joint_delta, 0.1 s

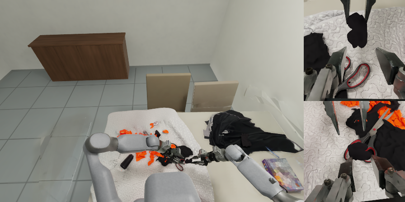R joints -123 3 81 112 47 -14 -57, 366 -228 132, 15 69 -70, 98 -21 0, 28. L joints 130 71 -83 -102 -85 4 24, 370 -164 135, -13 -74 -66, -99 17 1, 43. Camera -57 47 1202, 69 0 -72, -3 -100 -2

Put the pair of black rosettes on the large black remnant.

R502528503469498511501472 L491489504512498505511501
